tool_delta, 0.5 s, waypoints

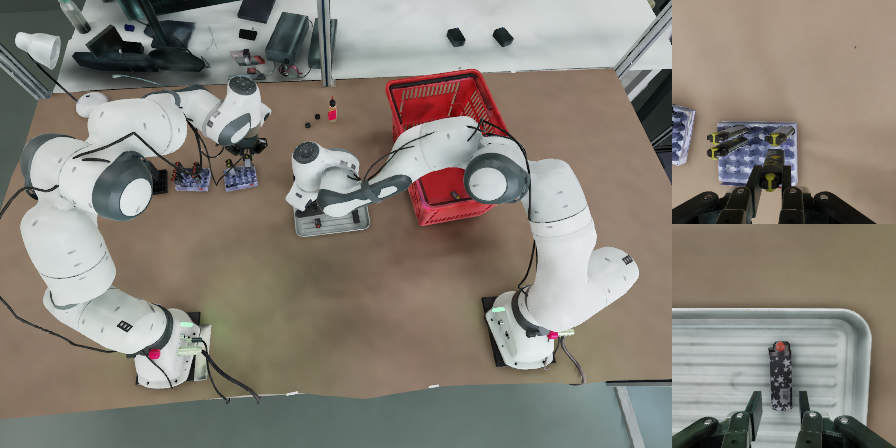R -81 1133 551, 0 100 0, -99 0 -16, 35. L -315 1049 719, -19 98 5, 96 18 22, 20. Camera 1166, -1 91 41, 100 1 0

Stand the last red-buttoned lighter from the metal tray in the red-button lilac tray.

R501500515500500500501 L504503516499500499480
